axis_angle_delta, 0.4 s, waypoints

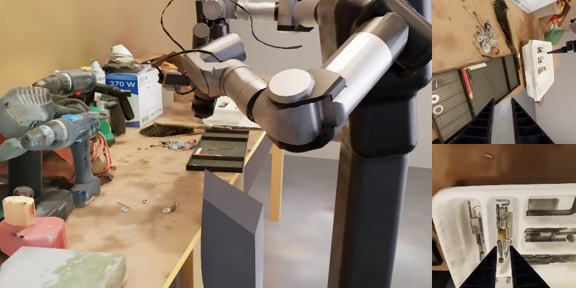R 351 -535 113, -1 -1 -100, -15 -99 1, 19. L 375 -55 164, 15 -82 -56, -22 -58 79, 25. Camera 289 1148 459, 5 -95 -31, -100 -5 0

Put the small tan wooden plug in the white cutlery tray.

right position: 0.2 0.0 0.6; rotation: 0.28 -0.87 -0.40 0.6; gripper: 2.0
left position: 0.1 0.0 0.0; rotation: 0.25 0.97 0.04 0.4; gripper: 2.6
